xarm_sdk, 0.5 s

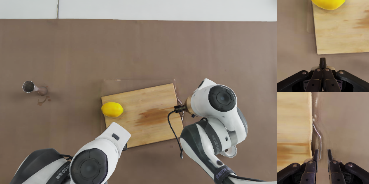R 511 -205 43, -1 1 -100, 20 -98 -1, 19. L 366 102 144, -2 1 -100, 13 -99 -2, 0. Camera 462 12 856, 14 -2 -99, 0 -100 2
right.set_servo_cartesian([511.0, -204.9, 43.3, -179.4, 0.5, 11.7])
right.set_gripper_position(184)
left.set_servo_cartesian([366.4, 101.8, 144.4, -179.0, 0.9, 7.4])
left.set_gripper_position(0)

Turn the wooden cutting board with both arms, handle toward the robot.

right.set_servo_cartesian([512.0, -202.9, 35.4, -180.1, -0.2, 11.5])
right.set_gripper_position(189)
left.set_servo_cartesian([331.9, 41.9, 102.5, -179.8, 0.6, 9.5])
